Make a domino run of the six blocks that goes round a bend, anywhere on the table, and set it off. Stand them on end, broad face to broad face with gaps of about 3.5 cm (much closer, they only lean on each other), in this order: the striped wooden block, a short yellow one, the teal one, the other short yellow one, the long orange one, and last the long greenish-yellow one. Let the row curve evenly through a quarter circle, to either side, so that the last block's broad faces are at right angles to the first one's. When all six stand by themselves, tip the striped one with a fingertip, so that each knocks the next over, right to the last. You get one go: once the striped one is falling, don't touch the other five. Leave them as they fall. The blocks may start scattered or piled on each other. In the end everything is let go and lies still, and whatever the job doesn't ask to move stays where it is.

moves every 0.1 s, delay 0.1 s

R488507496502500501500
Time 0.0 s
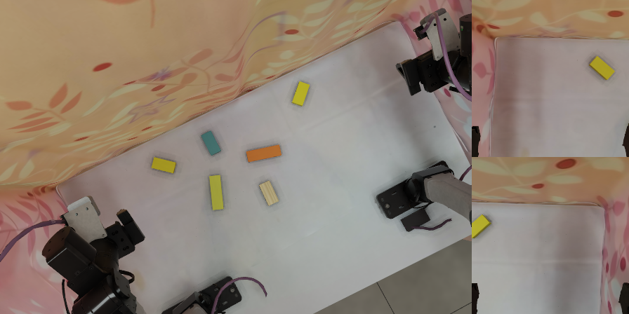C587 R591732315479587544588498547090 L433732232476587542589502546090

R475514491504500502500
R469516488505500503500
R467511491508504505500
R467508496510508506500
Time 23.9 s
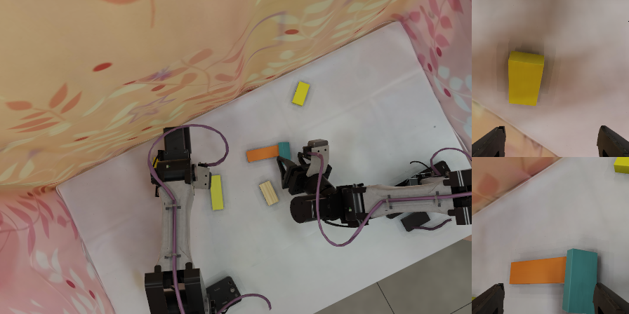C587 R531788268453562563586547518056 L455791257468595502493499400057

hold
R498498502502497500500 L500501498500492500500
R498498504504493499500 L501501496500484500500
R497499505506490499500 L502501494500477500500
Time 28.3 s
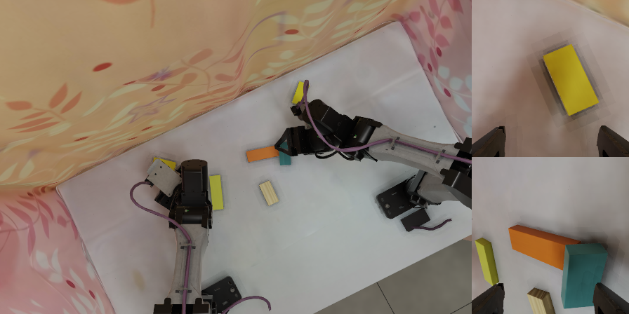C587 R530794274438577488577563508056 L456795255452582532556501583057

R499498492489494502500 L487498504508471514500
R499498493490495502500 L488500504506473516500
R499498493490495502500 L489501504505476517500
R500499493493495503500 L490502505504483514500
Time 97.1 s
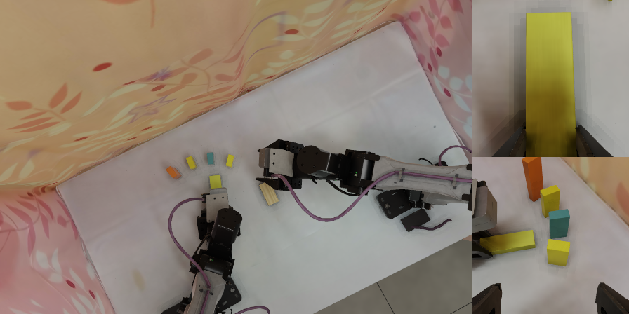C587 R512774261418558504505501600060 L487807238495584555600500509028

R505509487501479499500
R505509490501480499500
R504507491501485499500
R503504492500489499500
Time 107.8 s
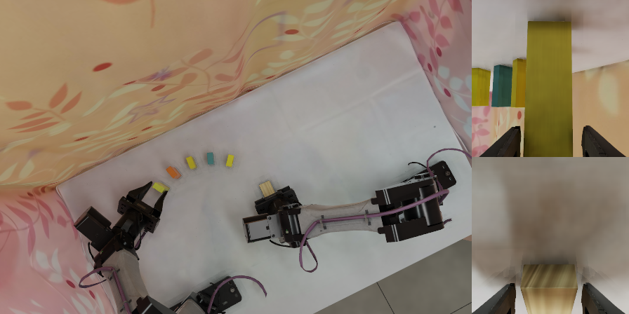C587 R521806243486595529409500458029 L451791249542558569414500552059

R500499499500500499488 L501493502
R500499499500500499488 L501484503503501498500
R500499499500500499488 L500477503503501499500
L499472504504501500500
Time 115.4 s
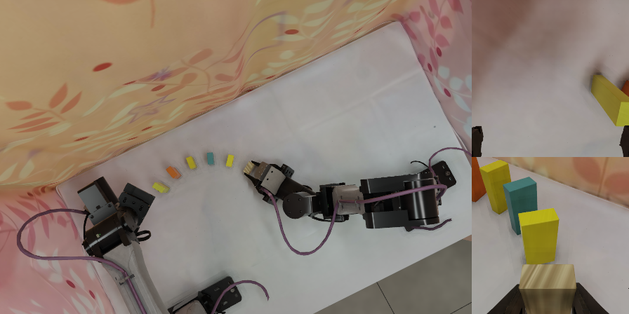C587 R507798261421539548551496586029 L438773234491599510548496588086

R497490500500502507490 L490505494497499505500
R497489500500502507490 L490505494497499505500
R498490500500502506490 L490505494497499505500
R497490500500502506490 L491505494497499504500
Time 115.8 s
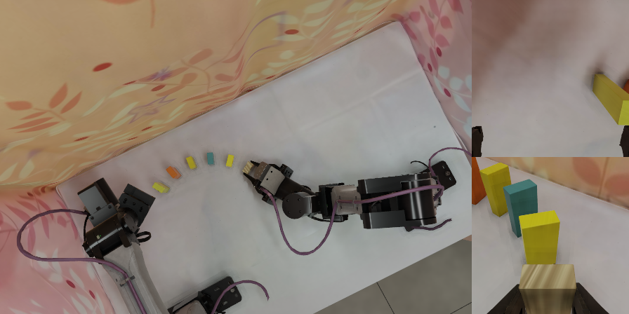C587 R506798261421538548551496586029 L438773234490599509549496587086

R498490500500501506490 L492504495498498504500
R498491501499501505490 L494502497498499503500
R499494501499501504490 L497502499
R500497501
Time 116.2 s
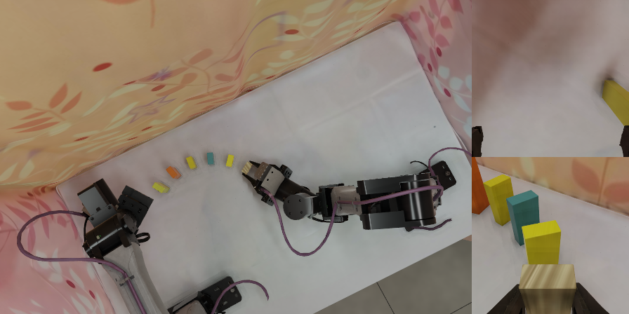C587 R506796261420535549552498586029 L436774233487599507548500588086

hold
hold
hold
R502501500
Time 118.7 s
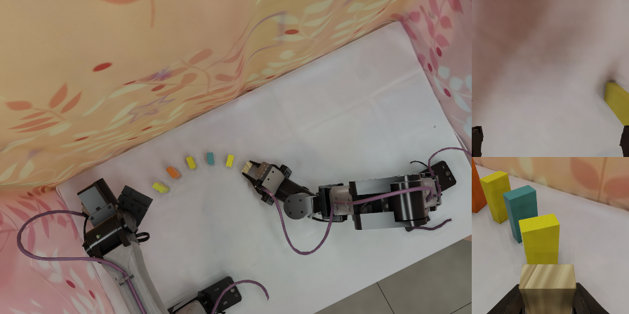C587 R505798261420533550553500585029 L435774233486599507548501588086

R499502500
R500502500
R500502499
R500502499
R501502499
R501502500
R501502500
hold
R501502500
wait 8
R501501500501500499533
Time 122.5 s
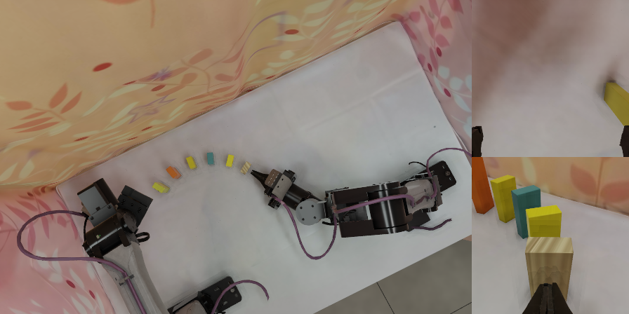C587 R509799258417523551552499585000 L435774233486599507548501588086

R499497500
R499496500
R499497500
R499498500
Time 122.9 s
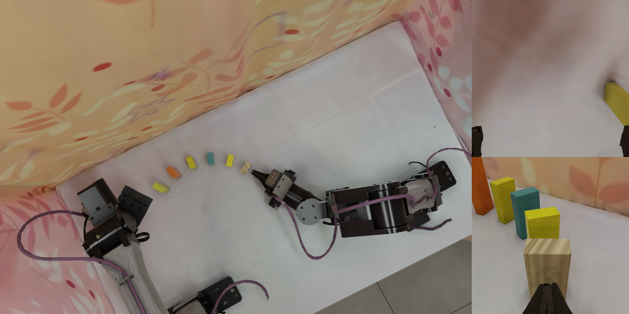C587 R509798259417523551552499585000 L435774233486599507548501588086

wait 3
R493501503
R487501506
R481501508
R478503510
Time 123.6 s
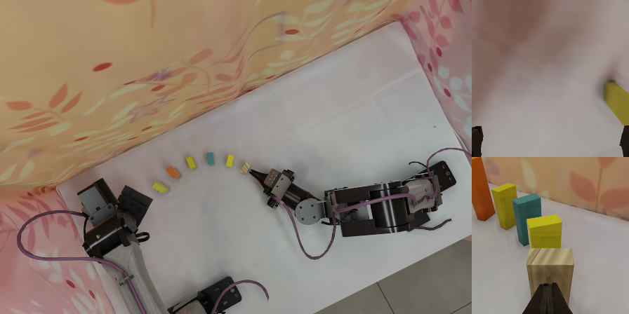C587 R507797259417521551553500585000 L435774233486599507548501588086

R481507510500498497500
R483510508501498496500
R491512504501498495500
R497512500501499494500
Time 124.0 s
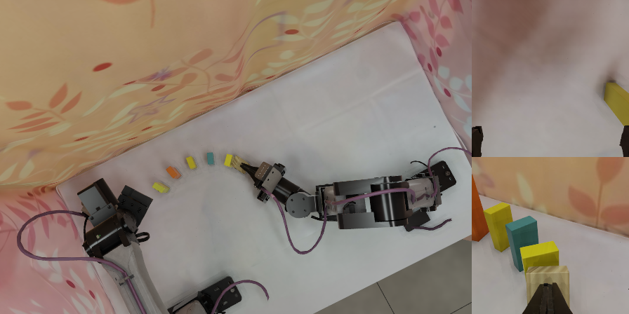C587 R501794263417519553554501584000 L435774233486599507548501588086

R508506496500499492500
R514496493500499492500
R519478491500499493540
R519465488500499494540
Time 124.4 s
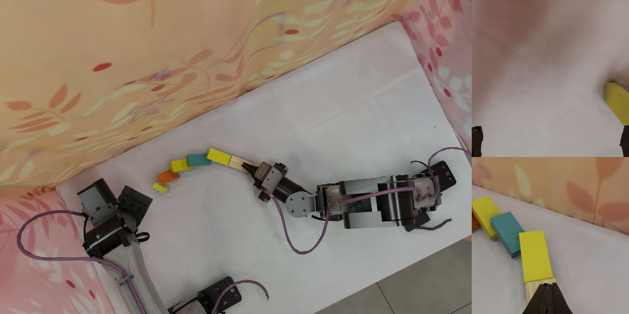C587 R504793263418523552553497585007 L435774233486599507548501588086

R517461489500500496540
R516464491500501496540
R512477494500501496540
R509486496499501497524
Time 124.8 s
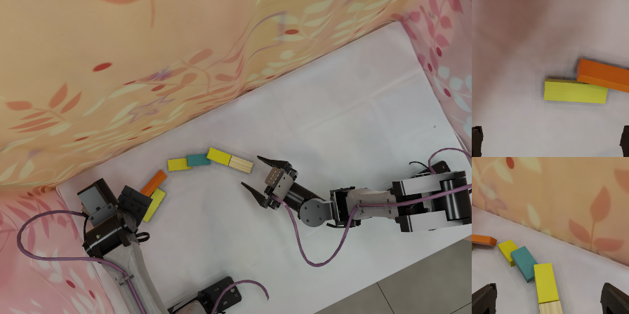C587 R507774259416519551552500586074 L435774233486599507548501588086

R506500498499501496508
R503507499499500496500
R502508499500500497500
R501507499
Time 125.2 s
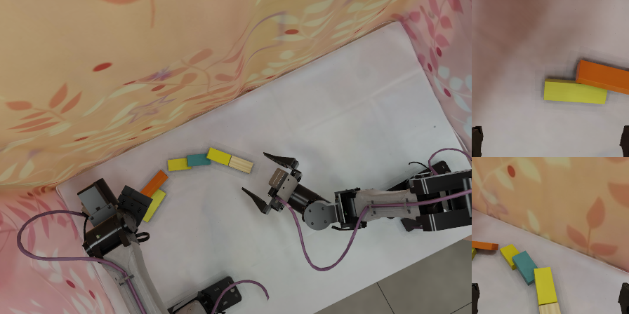C587 R509771258417521551552499585089 L435774233486599507548501588086

R501506499
R501506499
R501506499
R501506499
R501505499
R500505500
R500504500
R500503500
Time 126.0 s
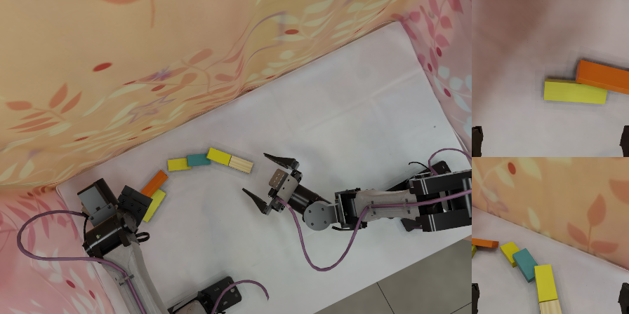C587 R509772258417521551552499585089 L435774233486599507548501588086

hold
hold
hold
hold
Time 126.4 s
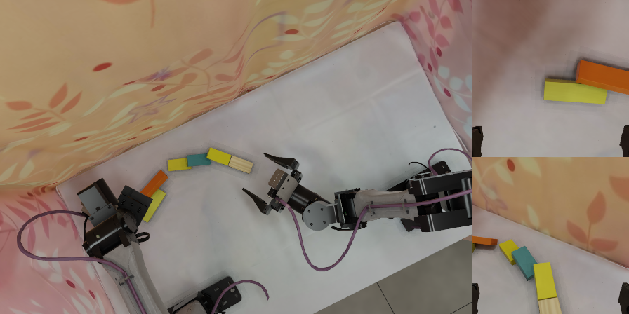C587 R509773258417522551552499585089 L435774233486599507548501588086

hold
hold
hold
hold
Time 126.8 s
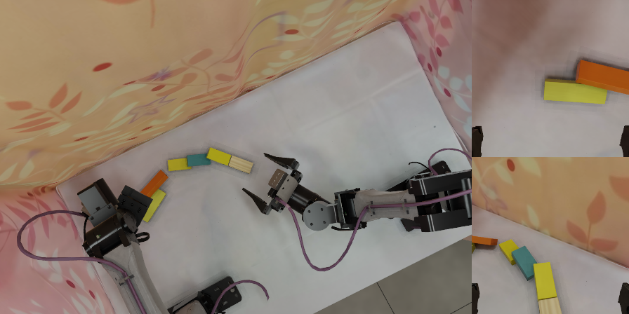C587 R509773258417522551552499585089 L435774233486599507548501588086

hold
hold
hold
hold
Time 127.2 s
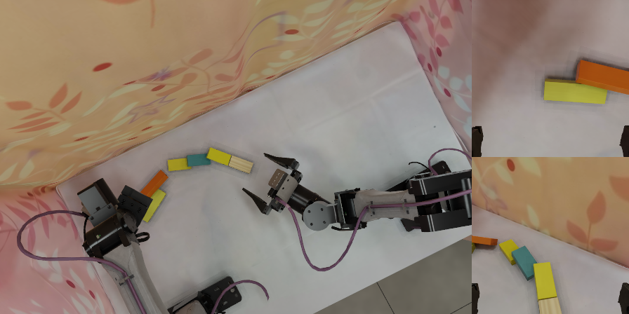C587 R509773258417522551552499585089 L435774233486599507548501588086

hold
hold
hold
hold
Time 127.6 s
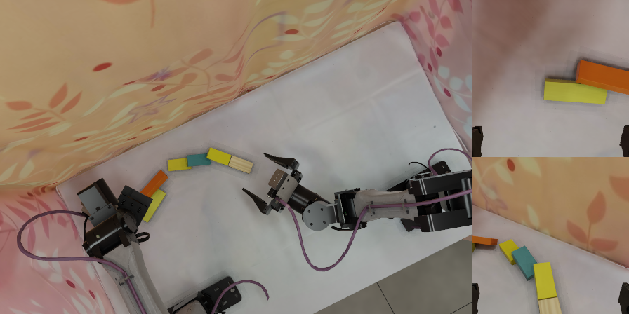C587 R509773258417522551552499585089 L435774233486599507548501588086

done
